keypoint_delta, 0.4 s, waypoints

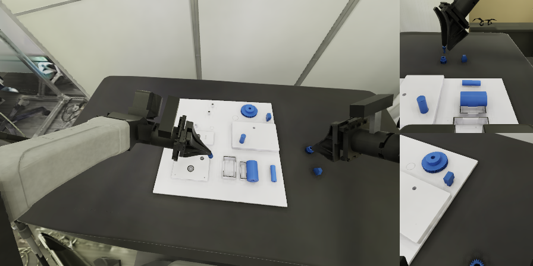R 335 447 230, -35 66 67, 92 9 39, 42. L 1 421 207, 97 24 -11, -11 -1 -99, 1. Camera 515, -4 84 54, 100 4 0

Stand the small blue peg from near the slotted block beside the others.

R463491499459470479435469502 L500499500501499504500499495
